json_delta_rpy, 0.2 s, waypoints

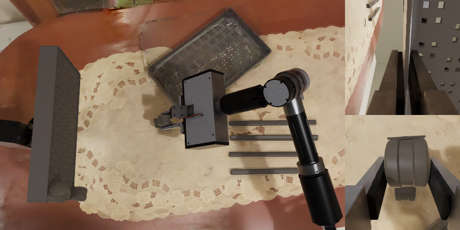R 458 -68 78, -2 66 -75, 100 3 0, 26. L 405 148 113, -13 -99 1, 0 1 100, 3. Camera 301 -69 872, 21 -2 -98, -1 -100 1

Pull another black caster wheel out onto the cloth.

{"right": {"position": {"x": -31.6, "y": -60.6, "z": -19.4}, "rotation": {"roll": -4.5, "pitch": -0.1, "yaw": -1.5}, "grip": 0.00}, "left": {"rotation": {"roll": -0.1, "pitch": 0.2, "yaw": 0.3}, "grip": 0.00}}
